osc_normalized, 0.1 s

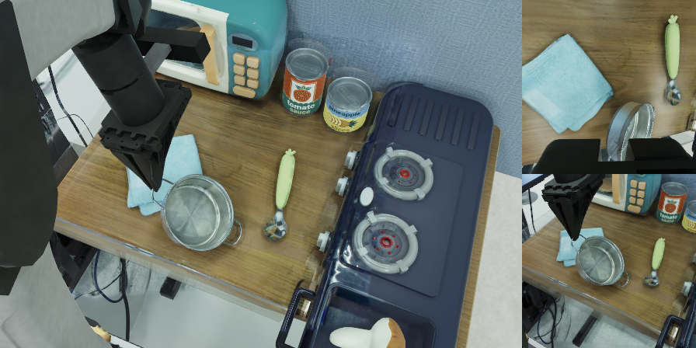R 256 73 99, 2 -22 -98, -2 -98 22, 2. Camera 23 -163 603, 49 20 -85, 37 -93 0

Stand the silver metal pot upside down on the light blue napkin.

[0.016, 0.011, 0.039, 0.091, -0.025, -0.072, 1.00]
